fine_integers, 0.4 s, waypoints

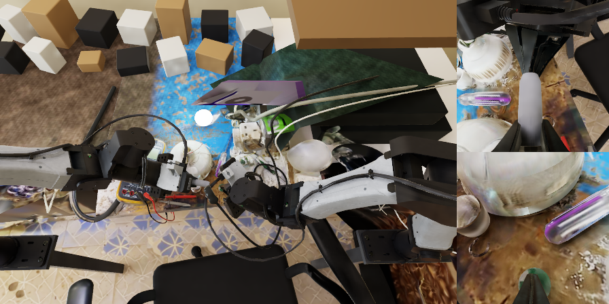R 156 -43 16, 49 59 -64, 69 -71 -13, 0. L 150 37 88, 4 -79 -62, -94 18 -28, 15. Camera -81 -49 678, 47 -1 -88, -2 -100 0
15645,-4331,1581,-23572,-8728,-10173,0,15027,3739,8753,14416,-19983,10033,1490

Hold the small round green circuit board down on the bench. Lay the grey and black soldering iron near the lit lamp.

15827,-3236,4485,-23322,-8571,-10277,0,19887,4321,14849,12134,-20201,10594,0
